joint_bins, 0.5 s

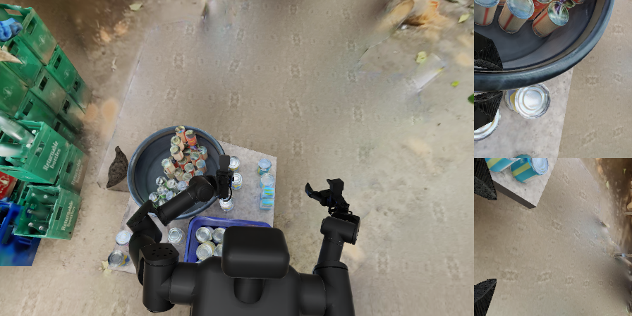R joints 8 -7 -18 -116 11 47 41, 475 -334 184, 77 22 -60, 26 -96 -1, 95. L joints -32 34 -54 -100 88 32 66, 495 118 144, 58 4 -81, 2 -100 -3, 27. Camera 53 41 1378, 39 2 -92, 8 -100 2

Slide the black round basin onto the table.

128 128 128 128 128 128 128 255 124 135 133 120 139 133 132 149
